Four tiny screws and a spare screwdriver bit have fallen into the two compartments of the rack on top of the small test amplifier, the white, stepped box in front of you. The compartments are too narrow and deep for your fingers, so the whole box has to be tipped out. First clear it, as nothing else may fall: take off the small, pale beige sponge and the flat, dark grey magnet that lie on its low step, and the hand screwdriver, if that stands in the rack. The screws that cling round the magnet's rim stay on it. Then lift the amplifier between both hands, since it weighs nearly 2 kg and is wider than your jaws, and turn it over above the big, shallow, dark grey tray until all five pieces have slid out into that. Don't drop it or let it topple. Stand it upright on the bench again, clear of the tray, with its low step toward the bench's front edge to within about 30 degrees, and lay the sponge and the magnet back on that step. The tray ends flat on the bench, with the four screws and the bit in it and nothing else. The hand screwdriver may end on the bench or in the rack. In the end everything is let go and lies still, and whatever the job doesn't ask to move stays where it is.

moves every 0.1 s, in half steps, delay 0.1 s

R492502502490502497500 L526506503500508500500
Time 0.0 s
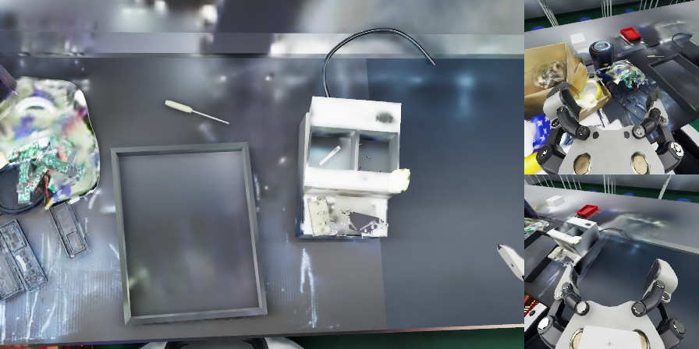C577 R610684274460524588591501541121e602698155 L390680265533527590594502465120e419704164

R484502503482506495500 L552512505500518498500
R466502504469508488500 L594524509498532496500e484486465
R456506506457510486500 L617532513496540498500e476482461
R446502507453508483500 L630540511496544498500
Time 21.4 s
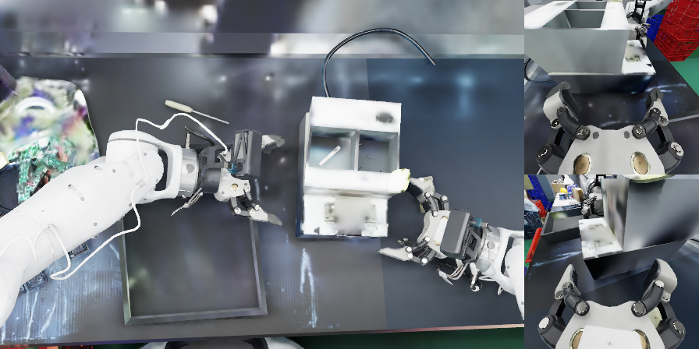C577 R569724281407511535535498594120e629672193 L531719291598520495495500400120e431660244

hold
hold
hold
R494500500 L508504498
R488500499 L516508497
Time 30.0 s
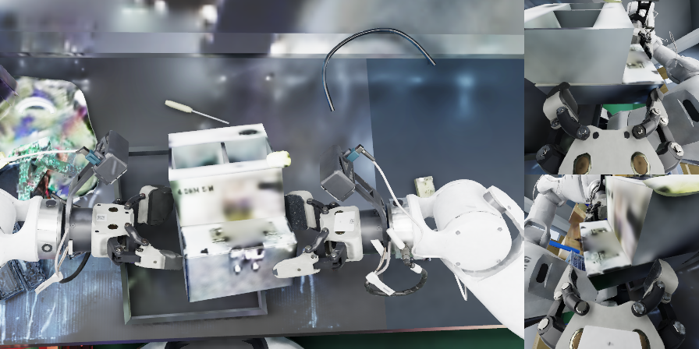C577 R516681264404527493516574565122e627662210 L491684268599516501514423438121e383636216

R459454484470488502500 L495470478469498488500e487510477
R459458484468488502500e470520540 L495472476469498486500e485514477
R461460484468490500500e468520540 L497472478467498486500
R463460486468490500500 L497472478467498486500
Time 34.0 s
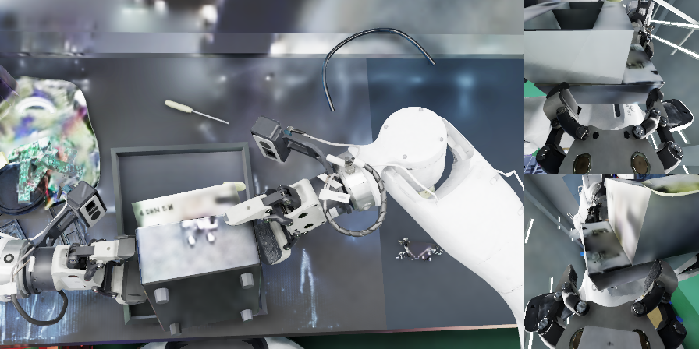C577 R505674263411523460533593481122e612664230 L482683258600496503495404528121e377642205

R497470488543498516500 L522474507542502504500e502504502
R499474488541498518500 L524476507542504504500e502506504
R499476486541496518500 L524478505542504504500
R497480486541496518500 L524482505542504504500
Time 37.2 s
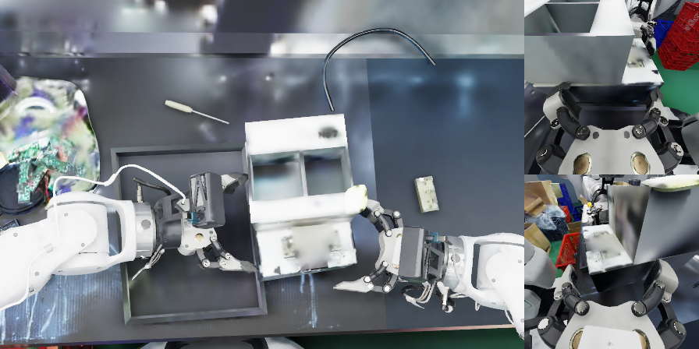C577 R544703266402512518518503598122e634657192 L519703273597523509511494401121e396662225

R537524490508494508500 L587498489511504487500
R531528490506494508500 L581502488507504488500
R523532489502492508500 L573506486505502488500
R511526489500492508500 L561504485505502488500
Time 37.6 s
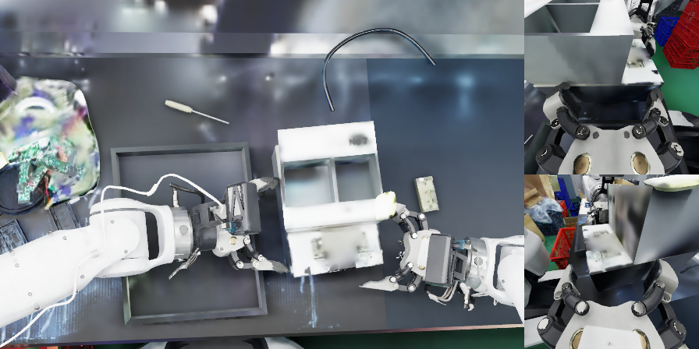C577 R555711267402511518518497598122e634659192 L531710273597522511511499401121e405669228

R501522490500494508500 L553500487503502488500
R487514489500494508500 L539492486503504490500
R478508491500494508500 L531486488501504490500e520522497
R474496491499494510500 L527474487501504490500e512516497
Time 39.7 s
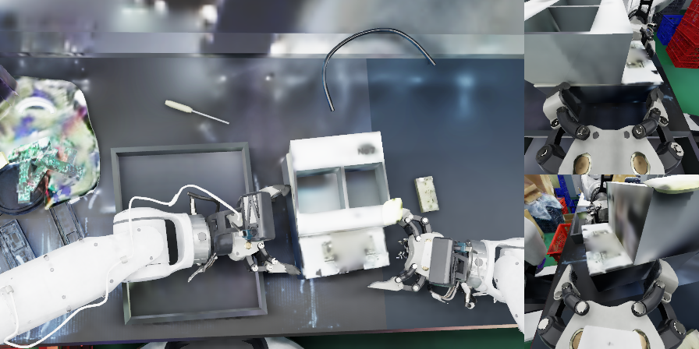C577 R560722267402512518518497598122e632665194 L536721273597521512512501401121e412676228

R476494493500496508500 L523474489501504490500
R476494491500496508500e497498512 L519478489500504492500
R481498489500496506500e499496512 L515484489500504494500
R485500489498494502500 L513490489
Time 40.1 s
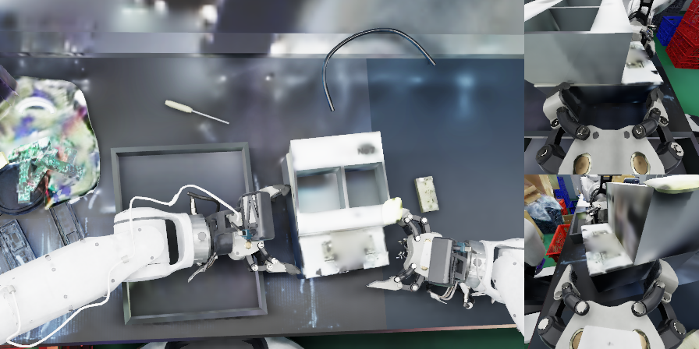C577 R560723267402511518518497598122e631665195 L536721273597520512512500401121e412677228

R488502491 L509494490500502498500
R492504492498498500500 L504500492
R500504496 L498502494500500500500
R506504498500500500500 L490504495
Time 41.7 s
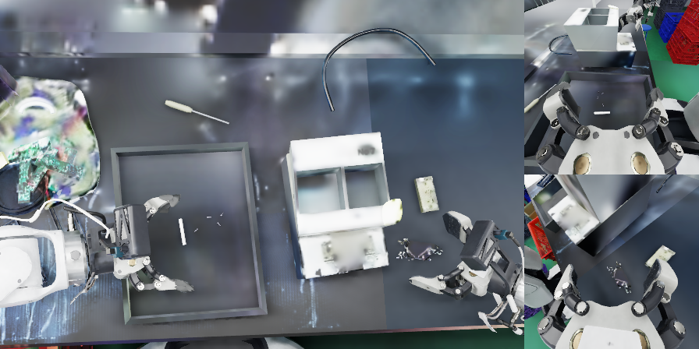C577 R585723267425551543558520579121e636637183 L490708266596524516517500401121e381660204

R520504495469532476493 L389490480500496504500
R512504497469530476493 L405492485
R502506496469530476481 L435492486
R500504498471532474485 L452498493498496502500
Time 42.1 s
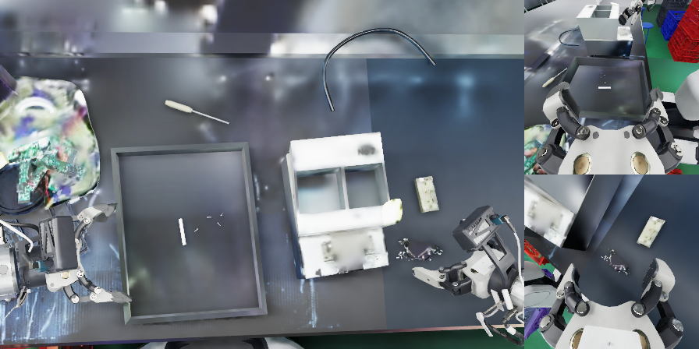C577 R590725267448573544580523556113e635629180 L470706263595525518519500402121e375651193

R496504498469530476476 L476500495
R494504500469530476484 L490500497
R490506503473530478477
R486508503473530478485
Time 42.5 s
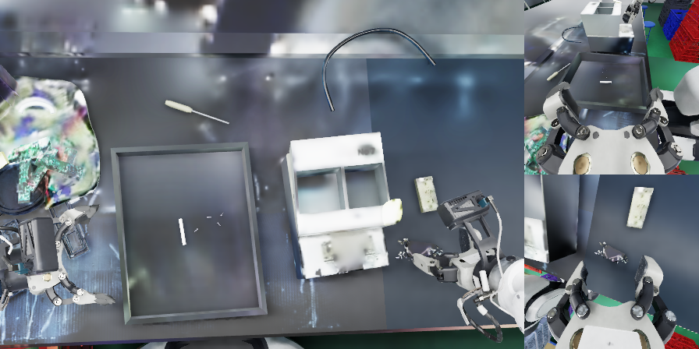C577 R592727266474590535594515530085e636632182 L465706262595526520520500402121e374649190

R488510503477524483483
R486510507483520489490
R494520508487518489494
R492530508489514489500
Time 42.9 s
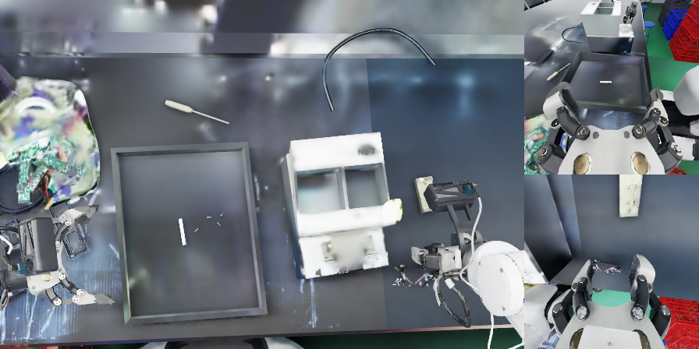C577 R591730265492597522599505510066e636646188 L465706262595526520520500402121e374649190

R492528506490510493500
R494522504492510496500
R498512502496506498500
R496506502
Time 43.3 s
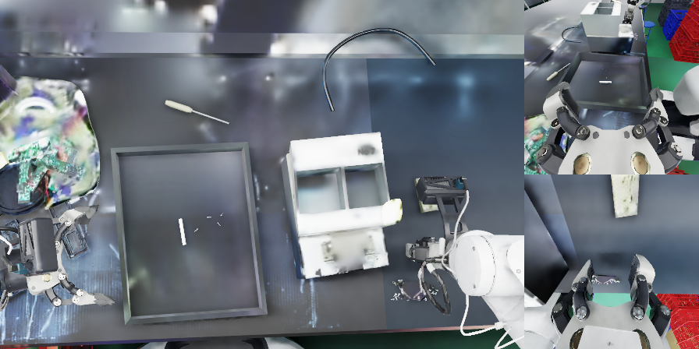C577 R591734266499599516600500502066e634656192 L465706262595526519520500402121e374649190

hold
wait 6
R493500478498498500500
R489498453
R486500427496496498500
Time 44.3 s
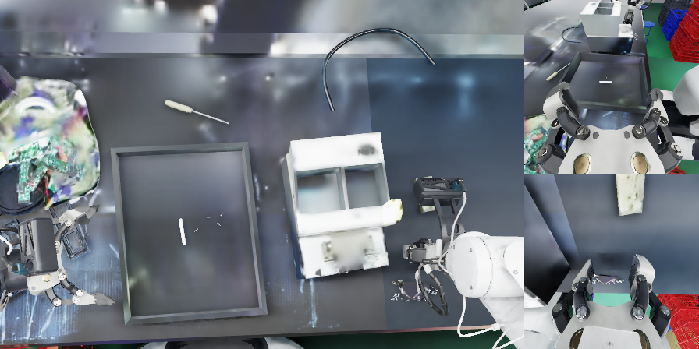C577 R589735263498599516600501503066e635654191 L465706262595526519520500402121e374649190

R487502415494494498500
R492508433494494498500
R500514456494496498500
R501510480
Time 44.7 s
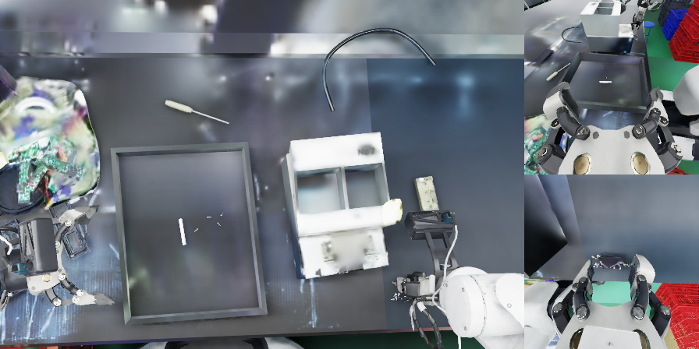C577 R587736251499599513600500506066e636646188 L465706262595526519520500402121e374649190

R501504490
hold
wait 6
R502508500
R500516500
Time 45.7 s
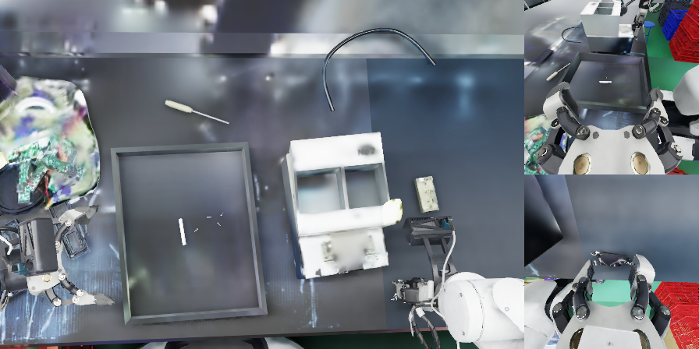C577 R587736249499599512600500506066e636646187 L465706262595526519520500402121e374649190

R500518500
R498514500
R498508502502500500471
R498504502502500500471
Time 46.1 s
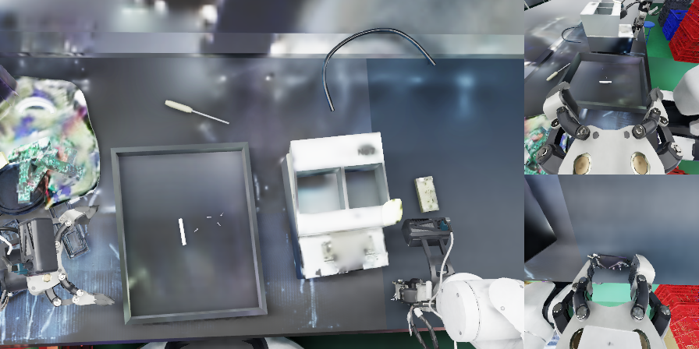C577 R587739249499599512600500506061e636647188 L465706262595526519520500402121e374649190

R498502500500500500482
R500502500500500500489
R500502500500500500489
R500502500500500500489
R500490500
R500480500
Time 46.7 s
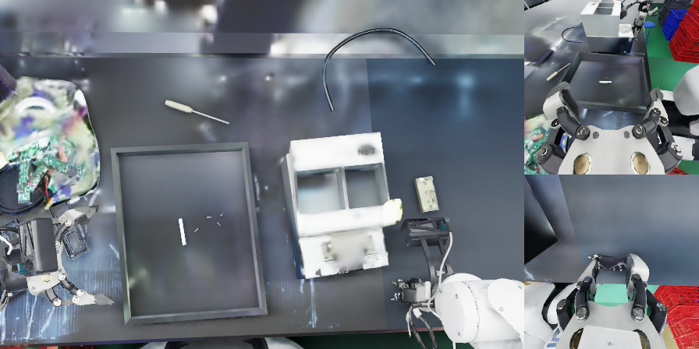C577 R587739249499599512600500506048e636646188 L465706262595526519520500402121e374649190

R502460502
R504446506
R504450508
R504462506
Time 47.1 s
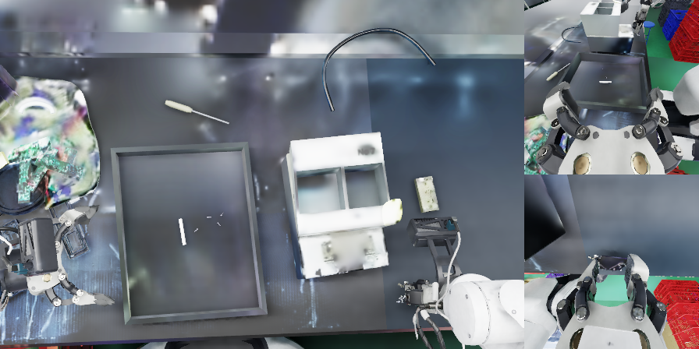C577 R587732249499599512600500506048e636642186 L465706262595526519520500402121e374649190

R502480504
R502490504
R498496504
R498496504
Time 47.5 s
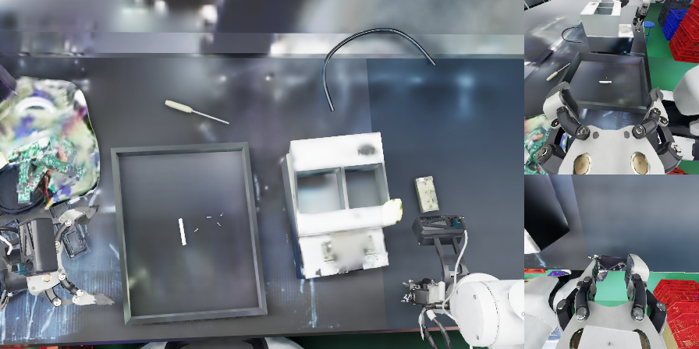C577 R588729249500599512600500506048e636640185 L465706262595526519520500402121e374649190

R498498504
R498498504
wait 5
R499480512498498500490
R499462524498494500490
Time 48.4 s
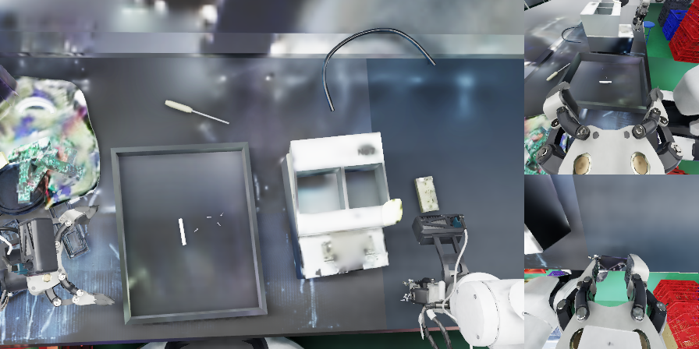C577 R588728249499599512600500507048e636641186 L465706262595526519520500402121e374649190

R495430550498490500490
R492408564496488500490
R469426556500492502490
R450456537504496502490
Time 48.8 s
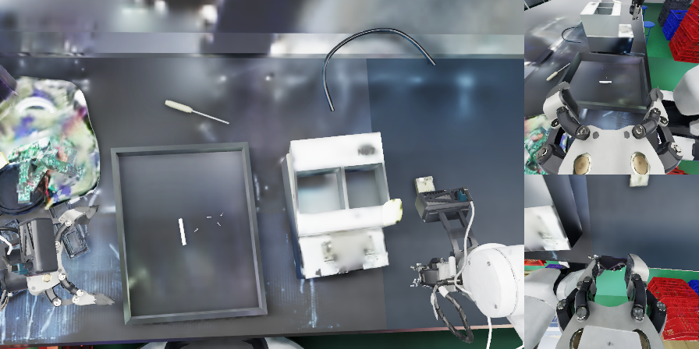C577 R586715257499600508599500513048e635649191 L465706262595526519520500402121e374649190

R443472519502496500490
R439468523502494500490e486472563
R413480515504496500490e480480575
R393494508506498498490
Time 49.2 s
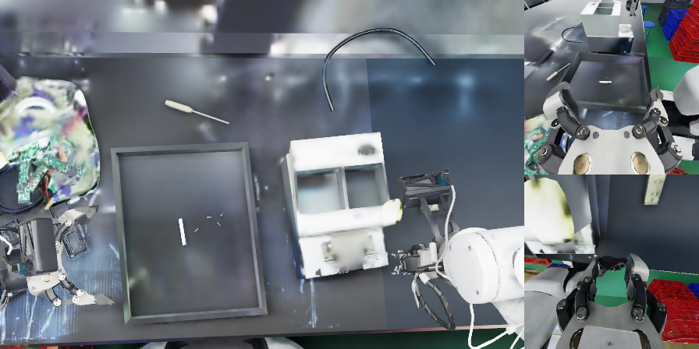C577 R574710262498599510599501514048e633648203 L465706262595526519520500402121e374649190

R406514497504494498490
R430526496
R462534500
R478538501
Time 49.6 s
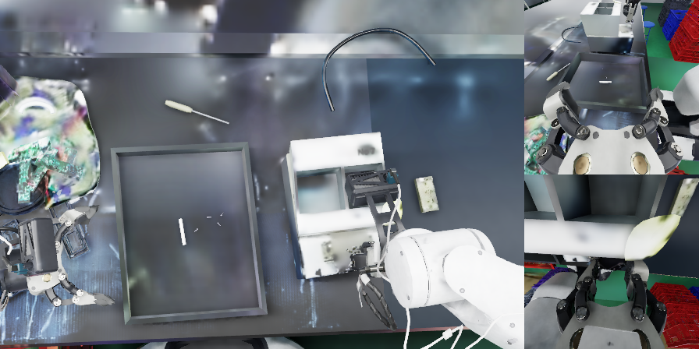C577 R559712262498599513599500517048e628649214 L465706262595526519520500402121e374649190

R494532500e496490508
R498526498e500484504
R506512500
R504504500
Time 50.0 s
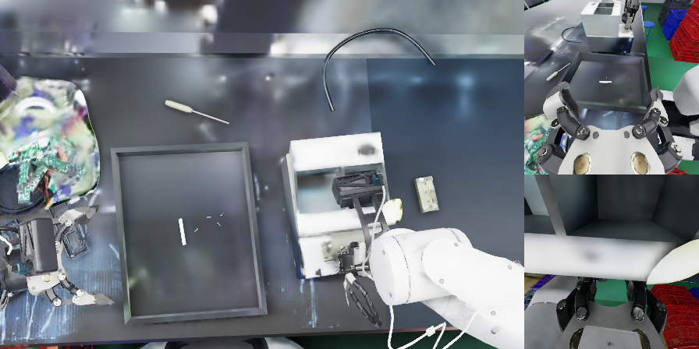C577 R557718263498599513599500517048e627648217 L465706262595526519520500402121e374649190

hold
hold
R500502496
R500502496
R500502498
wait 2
R500500500500502502517
R500500500500502502517
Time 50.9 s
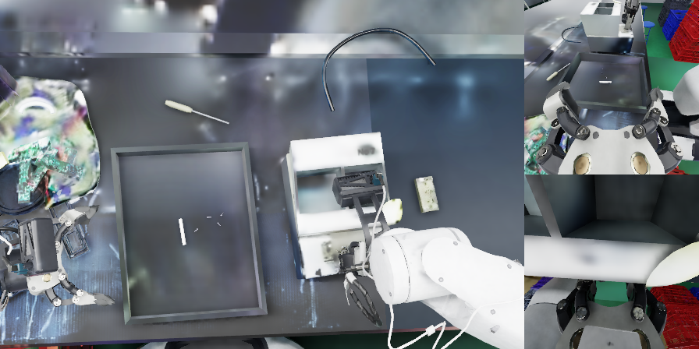C577 R557718263498599512599500517050e627648217 L465706262595526519520500402121e374649190

R502500502500500500513
hold
hold
hold
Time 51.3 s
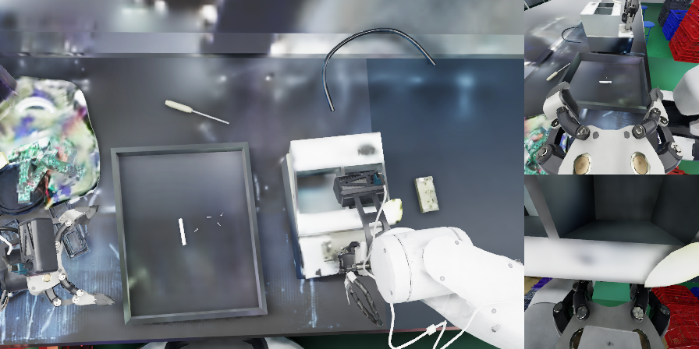C577 R558718263498599512599500517063e627648217 L465706262595526519520500402121e374649190

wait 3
R500470496
R500440492
R522452501
R546480509
R586498509502504500493
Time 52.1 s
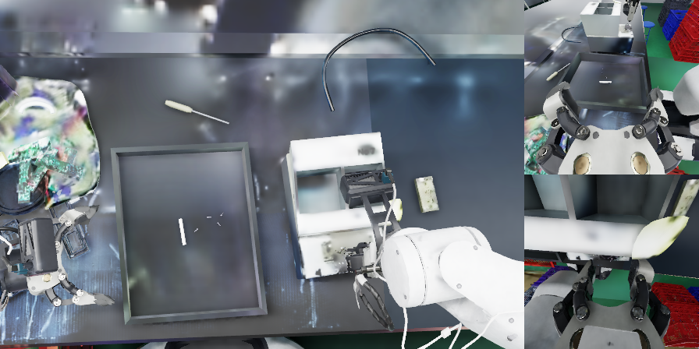C577 R560711262498599512598500518063e629645214 L465706262595526519520500402121e374649190

R610498510504504500493e535490410
R619508529504506500491e526494421
R614518544502506500495
R586544569502506500500
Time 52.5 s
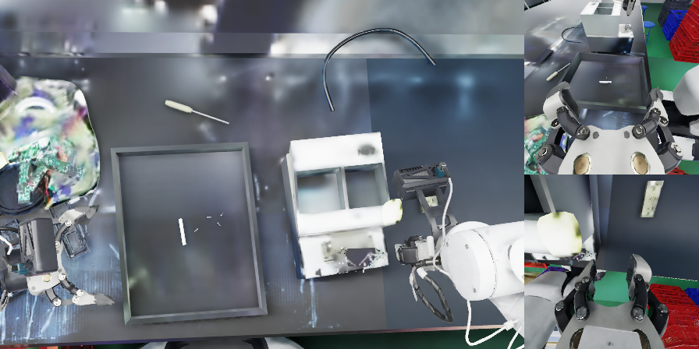C577 R580711266497599514598500518055e634644202 L465706262595526519520500402121e374649190

R559562585
R537568586
R532566582500502500500
R521562557
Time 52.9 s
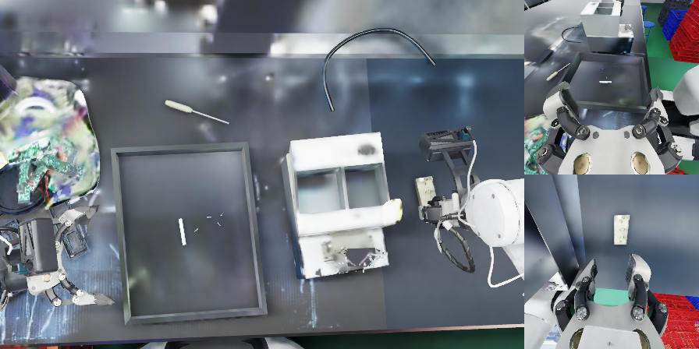C577 R592723285497599516599500516054e631646207 L465706262595526519520500402121e374649190

R514560533
R505550512
R502540502
R500522498
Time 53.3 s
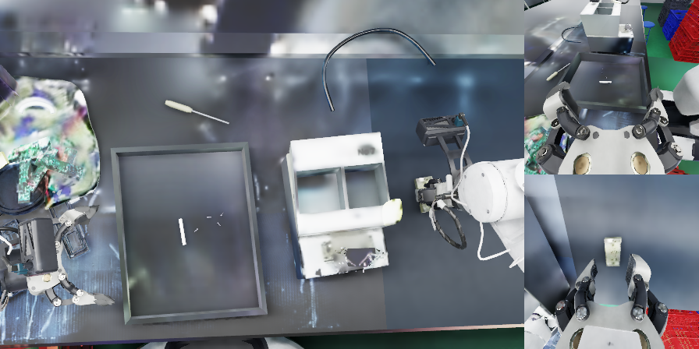C577 R594732290498599516599500515054e629648213 L465706262595526519520500402121e374649190

R500508496
hold
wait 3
R500512500
R500522500
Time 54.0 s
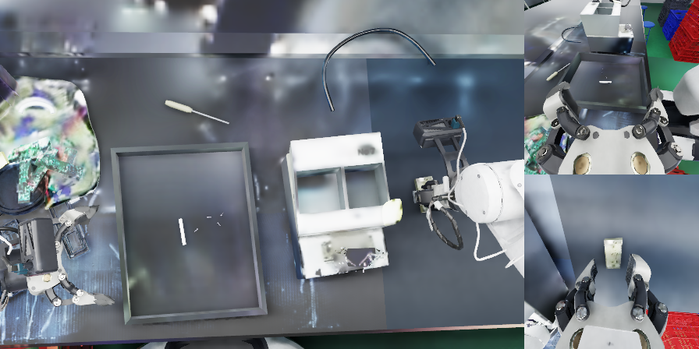C577 R594734290498599516599500515054e629649213 L465706262595526519520500402121e374649190

R500526498500500500495
R498524498500500500495
R500514498500500500465
R500506498498500500467
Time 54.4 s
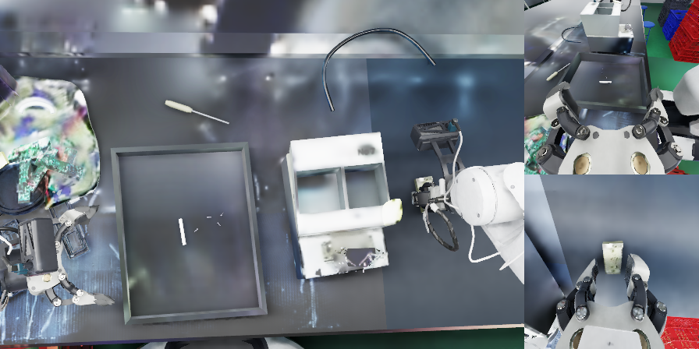C577 R594738290498599516599500515044e628650214 L465706262595526519520500402121e374649190

R500502500500500500478
R498502500500500500495
R498500500500500500495
R500500500500500500495
R500488500500500500505
R500476500
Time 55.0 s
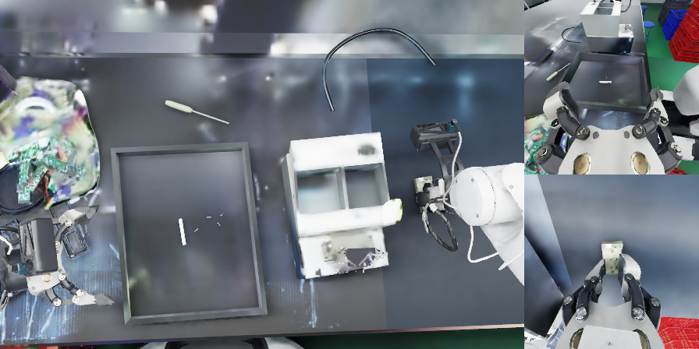C577 R594739289498599516599500515022e628650213 L465706262595526519520500402121e374649190

R500458496
R502444494
R502450496
R502462498
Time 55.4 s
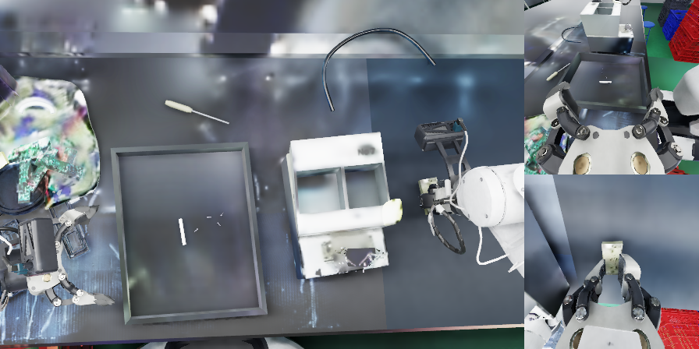C577 R594731288498599515599500515022e630648212 L465706262595526519520500402121e374649190

R502480498
R502490502
R502496502
R502496502
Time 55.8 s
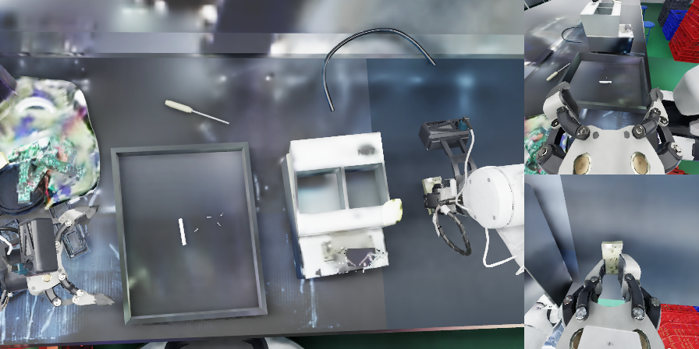C577 R594728287497599516599500515022e630647210 L465706262595526519520500402121e374649190

R502496502
R502496502
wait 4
R495486482496498500500
R490472463492496500500
R483448439488494497500
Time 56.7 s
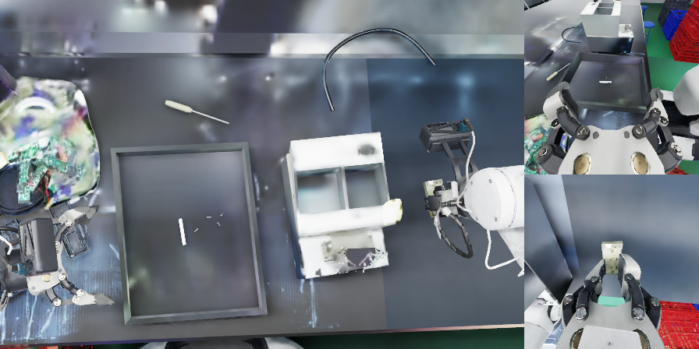C577 R593726285498599513599500516022e631647209 L465706262595526519520500402121e374649190

R478430419484492497500
R463422412482490497500
R453424411480490495500
R419450435496492500500
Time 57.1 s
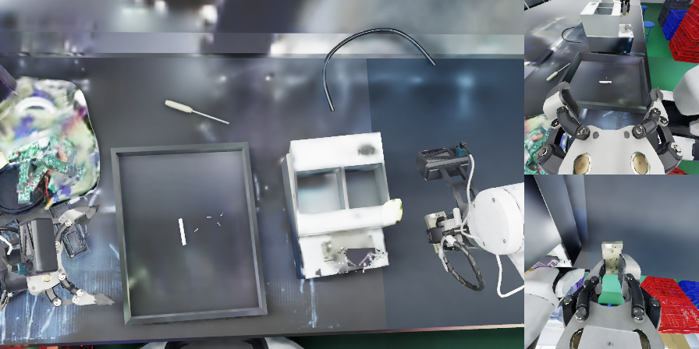C577 R588713268500600501598500520022e632644205 L465706262595526519520500402121e374649190

R394468454508496500500
R373492471514494503500e481476545
R369506485516494503500e468476568
R377512485514494503500
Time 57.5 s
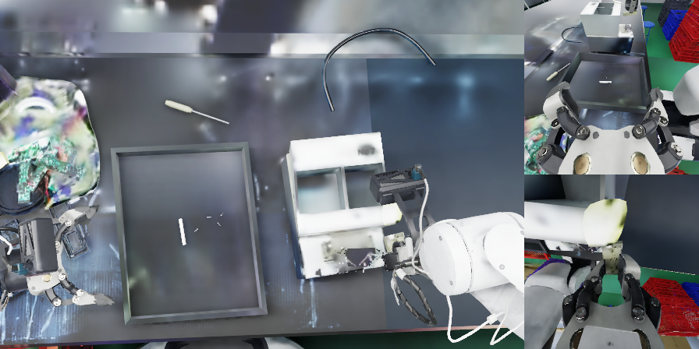C577 R567708261498600506598500521022e630638210 L465706262595526519520500402121e374649190

R381514485512494503500
R402518489508496502500
R420522492506496502500
R464526506506500496500e439414545
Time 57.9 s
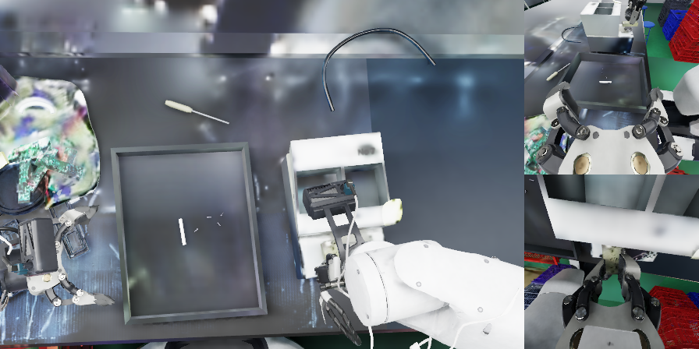C577 R544711258494599513597503523022e621632224 L465706262595526519520500402121e374649190

R485530511504500494500e458466532
R496530506
R498524500
R500514498
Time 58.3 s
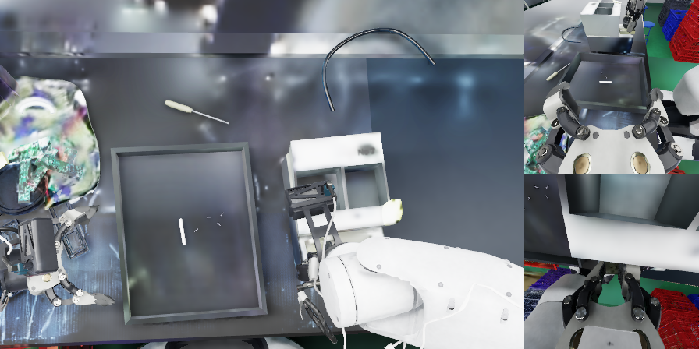C577 R540716260496599516597501523022e614623230 L465706262595526519520500402121e374649190

R500508500e492490504
R500504500e492488504
hold
hold
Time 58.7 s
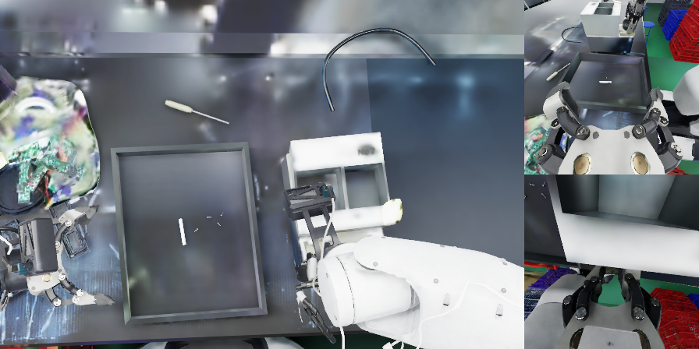C577 R540717259496599516597501523022e613623231 L465706262595526519520500402121e374649190

hold
hold
R502502500500500500517
R500502500500500500517
R500500500500500500512
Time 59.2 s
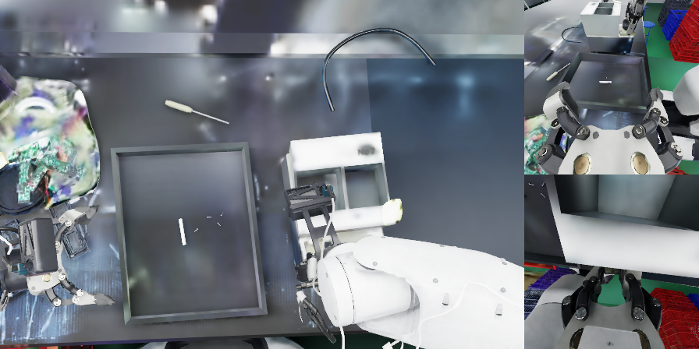C577 R540717260496599516597500523031e613623231 L465706262595526519520500402121e374649190

hold
hold
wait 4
R502470494
R503440490
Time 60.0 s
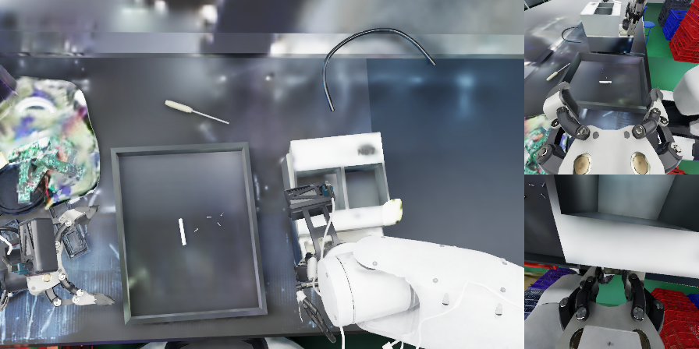C577 R541716259496599515597500523038e613621229 L465706262595526519520500402121e374649190

R516436499
R528448506504502500500e517454455
R564450510504506500500e536460428
R593442515506508500500
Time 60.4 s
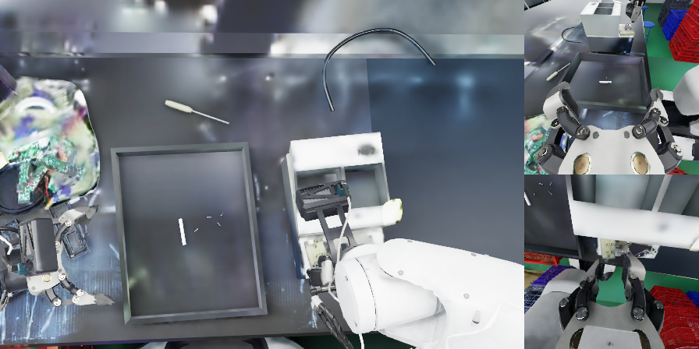C577 R545706258496599515597500523038e617616222 L465706262595526519520500402120e374649190

R613454522506512500500
R619468525506510502500
R621476525504510502500
R619474527506512502500
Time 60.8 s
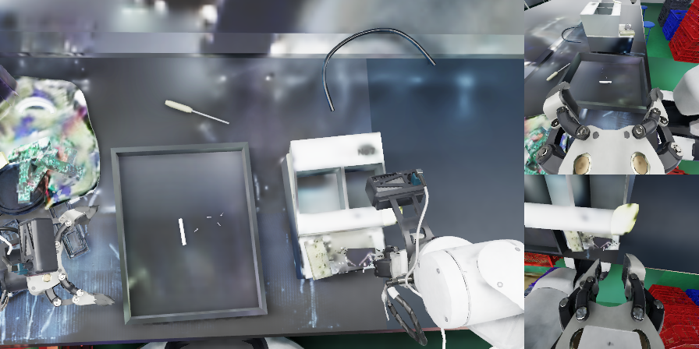C577 R570698262497598518598499517038e629618202 L465706262595526519520500402120e374649190

R603478524506510502500
R585482521504508504500
R557486515504506502500
R539490512504506502500
